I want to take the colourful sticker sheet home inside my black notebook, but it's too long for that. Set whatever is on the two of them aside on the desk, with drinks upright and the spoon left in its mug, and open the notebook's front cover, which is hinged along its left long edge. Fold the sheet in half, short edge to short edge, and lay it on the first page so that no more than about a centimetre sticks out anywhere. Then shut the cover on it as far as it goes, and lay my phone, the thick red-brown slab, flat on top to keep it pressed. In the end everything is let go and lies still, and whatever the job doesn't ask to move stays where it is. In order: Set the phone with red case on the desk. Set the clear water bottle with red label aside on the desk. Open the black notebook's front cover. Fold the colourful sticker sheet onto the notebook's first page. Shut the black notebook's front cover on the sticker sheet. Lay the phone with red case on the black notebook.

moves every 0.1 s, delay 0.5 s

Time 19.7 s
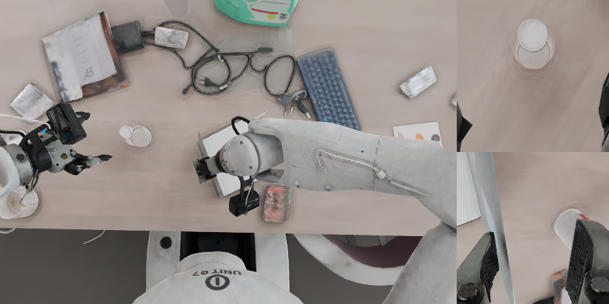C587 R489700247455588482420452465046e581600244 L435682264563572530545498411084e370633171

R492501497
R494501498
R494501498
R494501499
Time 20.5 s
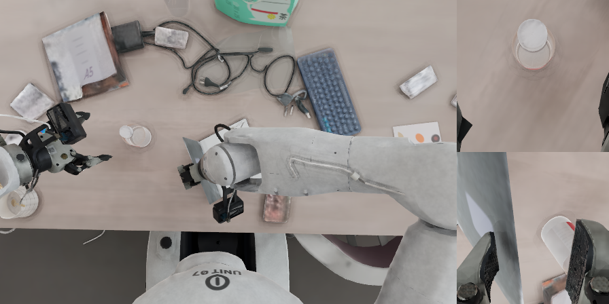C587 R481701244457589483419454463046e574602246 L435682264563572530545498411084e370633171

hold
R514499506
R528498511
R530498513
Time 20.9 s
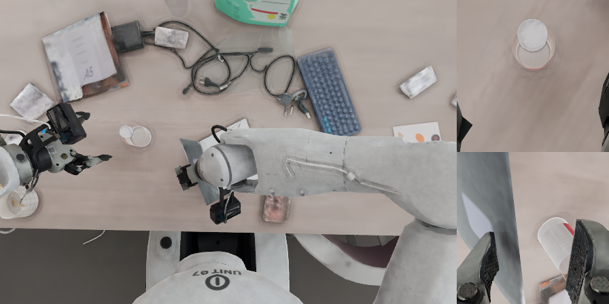C587 R480702243457589483419454464046e573602246 L435682264563572530545498411084e370633171

R530499511500502498500
R533500511500503498500
R537500512500504499500
R525500507
R525502506499506498500
R530504506498509498500
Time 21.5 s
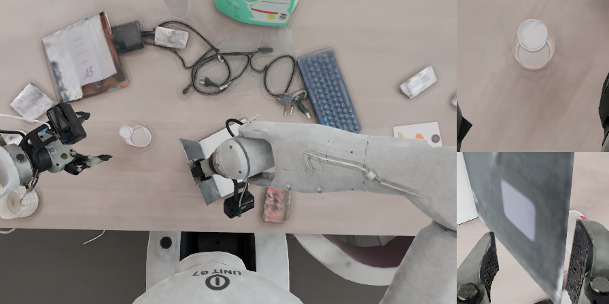C587 R489701247458589483418455464046e579600244 L435682264563572530545498411084e370633171

R538505508498511497500e529504486
R525503504499507498500
R524504503499508498500
R531506505498510497500
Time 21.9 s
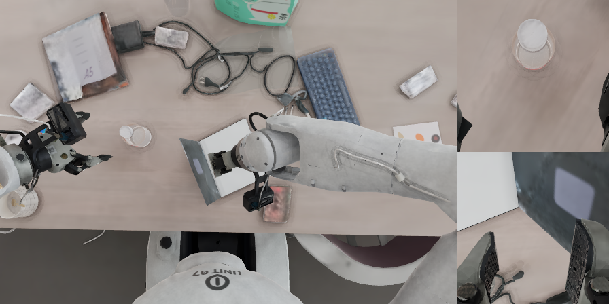C587 R500701251458590485416456468046e588598240 L435682264563572530545498411084e370633171

R537506507498513497500
R537506507498513497500
R537506506498513497500
R535506506498513497500
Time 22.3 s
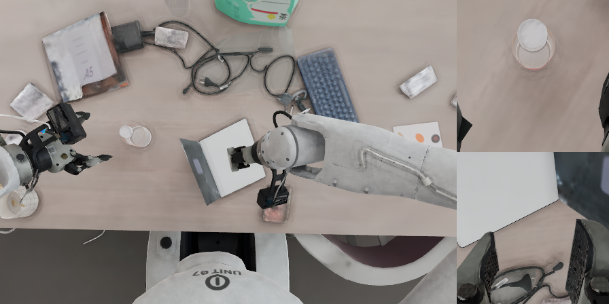C587 R513703254460591489411458481046e598599235 L435682264563572530545498411084e370633171

R534505506498513497500
R535506506498514497500
R533505506498513497500e519507482
R534505507498513497500
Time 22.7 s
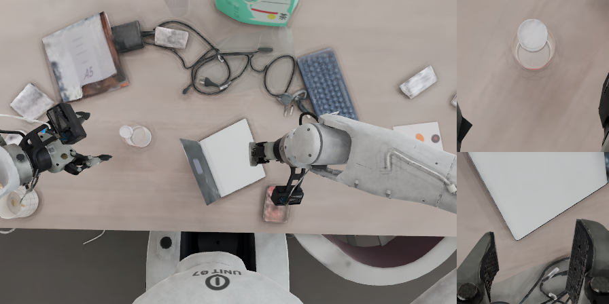C587 R525705257462592493408462496046e605600231 L435682264563572530545498411084e370633171

R535505507498513497500
R533506506499513497500
R533505507499513497500
R535506507498514497500
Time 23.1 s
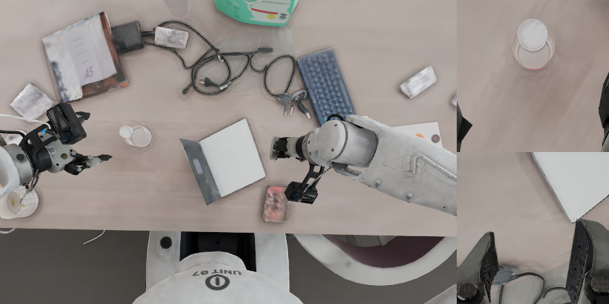C587 R539708259465594497407466515046e612601224 L435682264563572530545498411084e370633171

R532505507498513497500
R532505506498513497500
R534505507498514497500
R532506507499512497500
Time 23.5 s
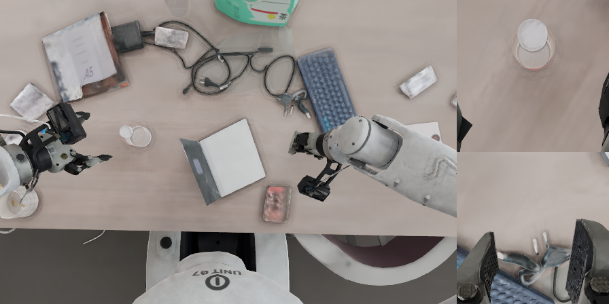C587 R552710262469595501410471532046e618603218 L435682264563572530545498411084e370633171

R532506507499512497500
R535506506498514497500e502497495
R533505506498513497500e501495497
R534504507499512496500
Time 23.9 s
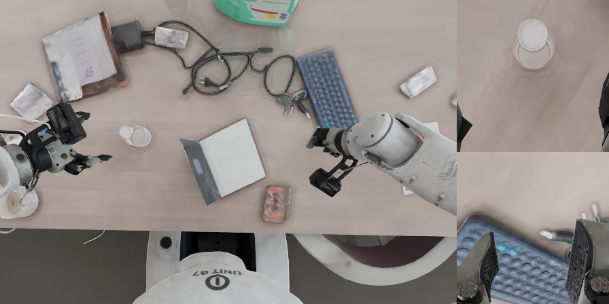C587 R565712265474596503416476549046e621605213 L435682264563572530545498411084e370633171

R535505507498513496500
R533506506498513497500
R533506505498513497500
R536507505498513497500e498497503
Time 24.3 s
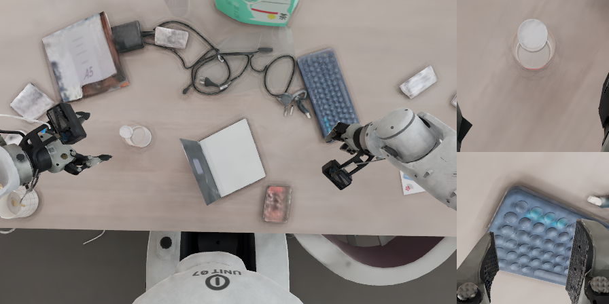C587 R578714268478597505426480564046e623606210 L435682264563572530545498411084e370633171

R535507506498512497500e496495506
R536506507499512496500
R536506507499513496500
R536507504498513496500
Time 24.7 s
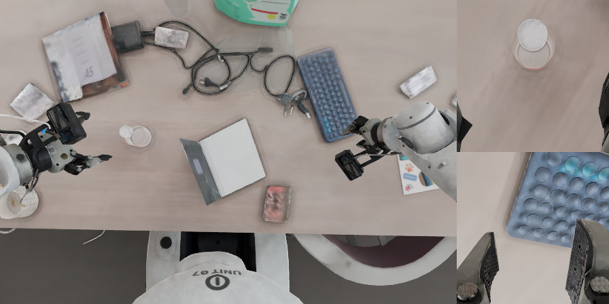C587 R591716271484599506437485576046e623606209 L435682264563572530545498411084e370633171

R536506506498512497500e493499511
R536506507498512497500e491498514
R537506505498511496500
R524505502498508498500
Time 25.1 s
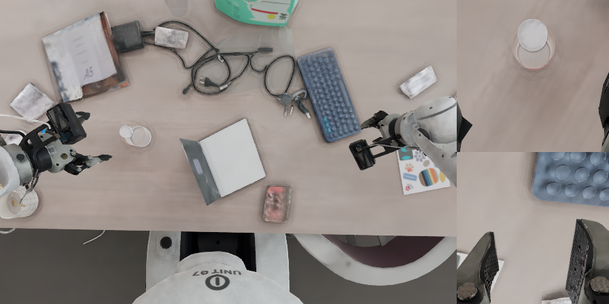C587 R604719274489599507451489587046e622606211 L435682264563572530545498411084e370633171

R519504501498506498500
R518503503499506498500
R517503503499506499500e493499511
R514503502499505499500e492498512
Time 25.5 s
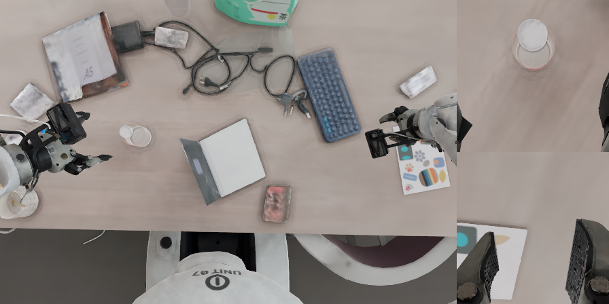C587 R619721277494600506467493594046e621606214 L435682264563572530545498411084e370633171

R514502501499503498500
R511503500
R509502500500502499500
R508502500500503499500
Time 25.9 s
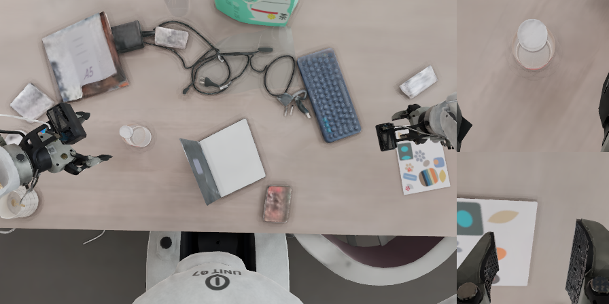C587 R627723279497600504478495597046e619608217 L435682264563572530545498411084e370633171

R508502501e493498508
R508502501499502499500e492498510
R508501500
R504501498
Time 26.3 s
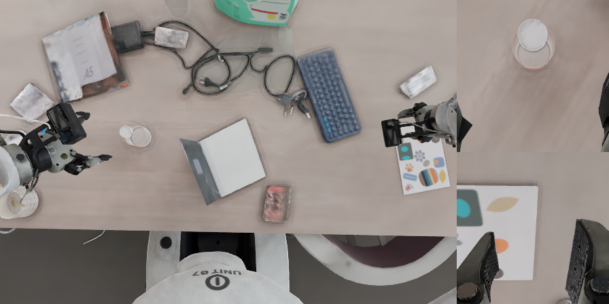C587 R631723279499600503480496598046e617608220 L435682264563572530545498411084e370633171

R501500498
hold
hold
hold
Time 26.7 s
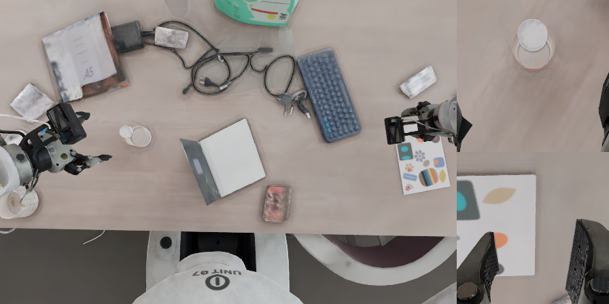C587 R634724280500600503483497599046e615608222 L435682264563572530545498411084e370633171

R513508500
R524515501500499500500
R520512500
R516511501500498500500
R515512504
R518513501
R514511501500499499500
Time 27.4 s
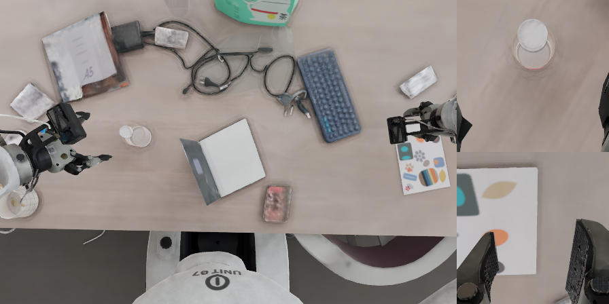C587 R637725280499600503483497599046e614610223 L435682264563572530545498411084e370633171

R510508501
R504508501
R501508501
R499508501
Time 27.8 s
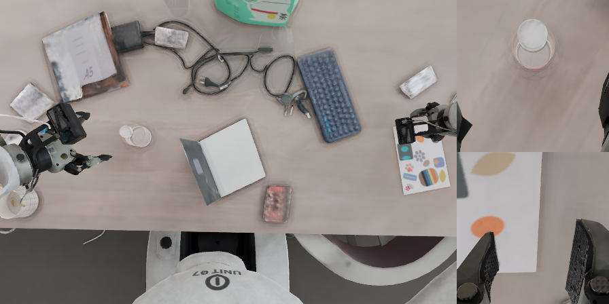C587 R644730280499600503482497598046e613617226 L435682264563572530545498411084e370633171

R499508501
R499508502
R499508502
R499505501
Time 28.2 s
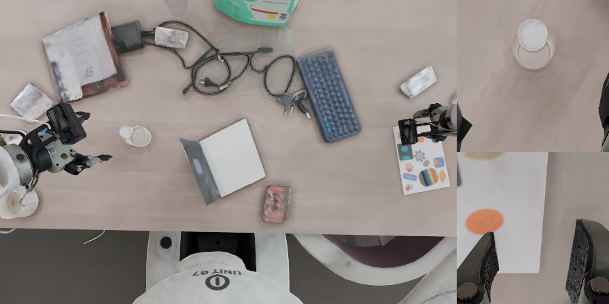C587 R648734280500600503481497598046e611623227 L435682264563572530545498411084e370633171

R498502501500499500460
R499501502500499500460
R499501501500499500468
R500500501501500500487
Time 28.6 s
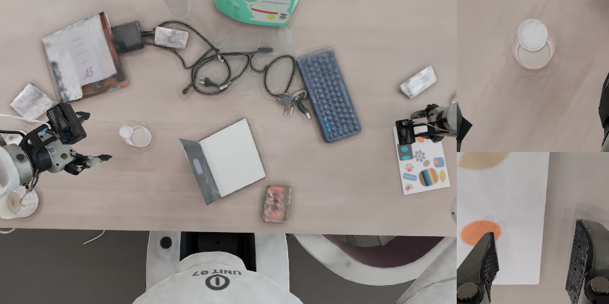C587 R648736280500600503481497598046e610626228 L435682264563572530545498411084e370633171

R499500501501500500493
R499500501500500501493
R499500501500500501493
hold
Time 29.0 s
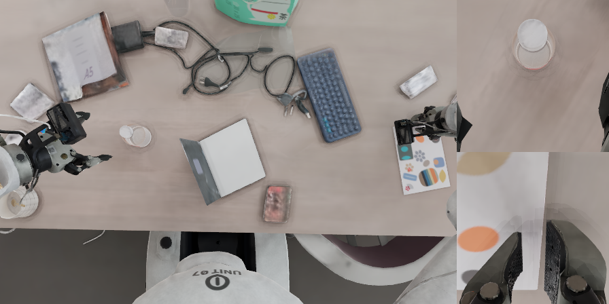C587 R647737281500600502481498598011e610627228 L435682264563572530545498411084e370633171

hold
hold
hold
R496481502500498500493
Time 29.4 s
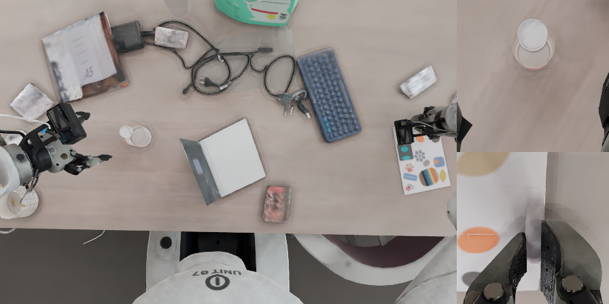C587 R647737281499600503480497598008e610627228 L435682264563572530545498411084e370633171

R492462504500495500493
R484452502501489500493
R477453495501485500493
R472460488501482501493
